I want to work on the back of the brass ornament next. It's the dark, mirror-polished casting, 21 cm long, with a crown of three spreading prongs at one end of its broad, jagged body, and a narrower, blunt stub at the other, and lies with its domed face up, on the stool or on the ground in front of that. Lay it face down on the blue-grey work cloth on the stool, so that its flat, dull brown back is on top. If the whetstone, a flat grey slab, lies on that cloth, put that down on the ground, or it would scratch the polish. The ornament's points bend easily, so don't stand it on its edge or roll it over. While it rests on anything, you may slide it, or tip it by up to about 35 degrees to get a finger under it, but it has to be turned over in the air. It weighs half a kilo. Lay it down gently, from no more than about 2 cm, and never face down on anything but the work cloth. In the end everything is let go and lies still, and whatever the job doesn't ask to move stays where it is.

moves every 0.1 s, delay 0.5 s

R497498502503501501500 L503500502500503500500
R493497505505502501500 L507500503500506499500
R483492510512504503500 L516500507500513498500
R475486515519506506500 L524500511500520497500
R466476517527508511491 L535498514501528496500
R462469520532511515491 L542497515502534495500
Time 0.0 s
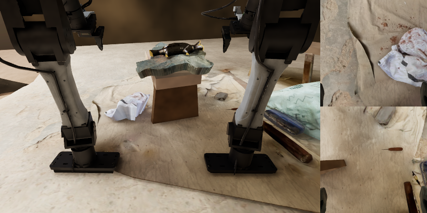C528 R574533420498591542600503498098 L433529426499587550600504495098

R458464519533511520491 L546495513503537494494
R458460519533510524500 L548495511503538493494
R461458515532509529494 L550494508504539493494
R462456510531508531500 L551494505505539492500
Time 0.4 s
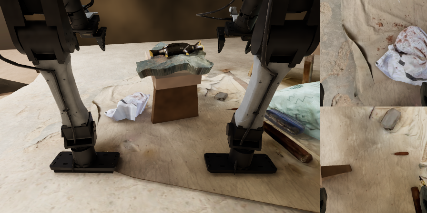C528 R570534421497588547600505497098 L435530427503587549599504488098

R463455503529505534494 L551493503506539491500
R463452499527503536500 L551491501506538490500
R467452494525501537494 L551490500507538489495
R468452490523499538500 L552490498508538489495
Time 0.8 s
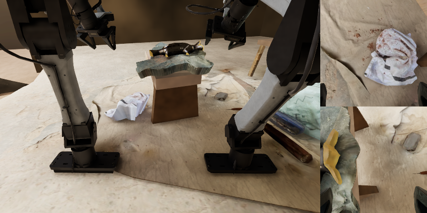C528 R556529423488572569598521495086 L447530433521586547591501458093

R474455488519498536500 L552489495509538487495
R479457487517497534500 L552488494510537486500
R487463490514498527500 L547487492509534486500
R491469492511499521500 L544487491509531486500
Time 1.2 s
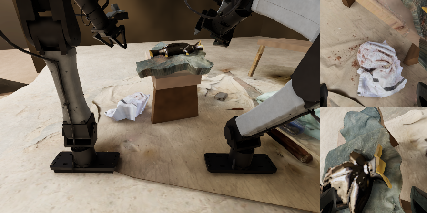C528 R542521423471544585586551502078 L463529436543582538567499426089

R496477497508500514500 L534488491507525488500
R498482498506500509500 L526490491505519489500
R501486499505501506500 L517491492502513492500
R501488499504500504500 L512493492500508494500
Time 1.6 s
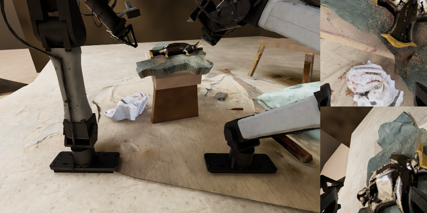C528 R533513418458519589565574515075 L477527436561575526538501407084

R501490499504500504500 L510494493499506495500
R501490498504500503500 L508496493498505495500
R500491498504500502500 L507496493498504495500
R500494499503500501500 L507496494498504495500
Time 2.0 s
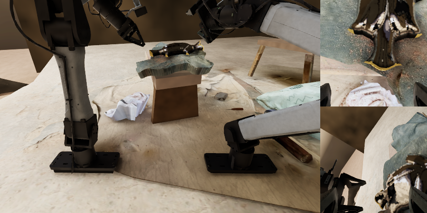C528 R531509417456510589556581519075 L486525436571568517517506402084

R500497500 L506497495498503496500
L504498497499502498500
L502499498
hold
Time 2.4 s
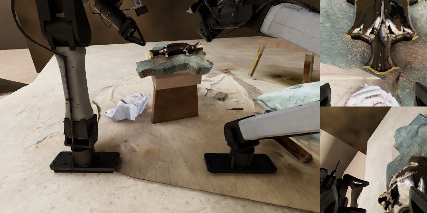C528 R531507417456507589554582520075 L487524435573567515514507401084

hold
hold
hold
L504503501500500503500
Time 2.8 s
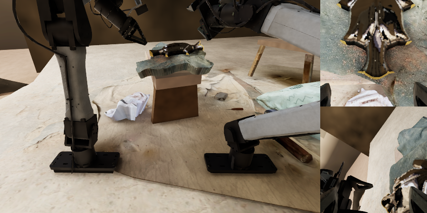C528 R531506417456505590553582522075 L489524434575565512511505401084

L508506501499500506500
L515512502499500512494
L517518504498499518494
L517523506498498521500
L515525508497496522500
L508526508498494518500
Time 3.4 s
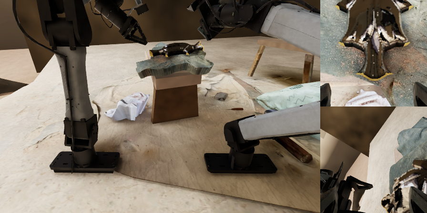C528 R531506417456505590553582522075 L490523433576564511510506401084

L504525508498494513500
L499522507499493509500
L499520509501494506500
L499516509502495504500
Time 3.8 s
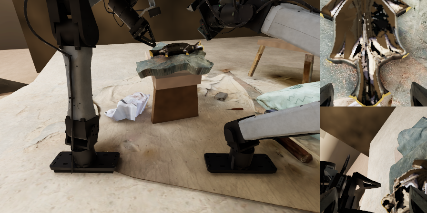C528 R531506417456505590553582522075 L499526432568573507503507400078

L498509508503496503500
L498504507504496503500
L498504507503497503500
L497504507503497503500
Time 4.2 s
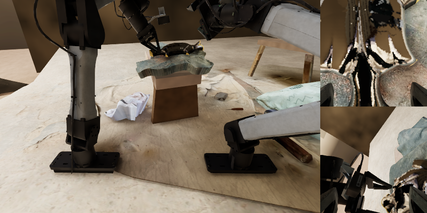C528 R531506417456505590553582522075 L503533433559580505504503400078

L497504507503497503500
L497504507503497503500
L497504507503497503500
L497504506503497502500
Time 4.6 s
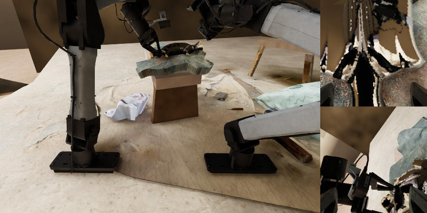C528 R531506417456505590553582522075 L503536433559581505505502400078

L497504506503498502500
L497503506502498502500
L498503506
L498502505
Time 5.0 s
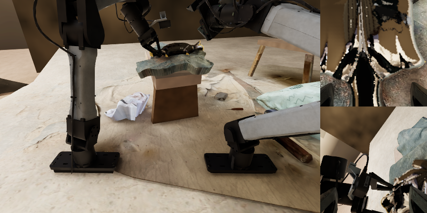C528 R531506417456505590554582522075 L503536433558581505505503400078

L498502505
L499502504
L500502503
L500502503
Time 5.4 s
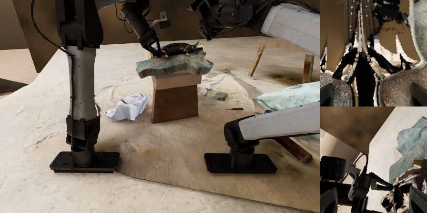C528 R531506417456505590554582522075 L503536433558581507506504400078

L500502503
L500502503
L500502503
L500502503
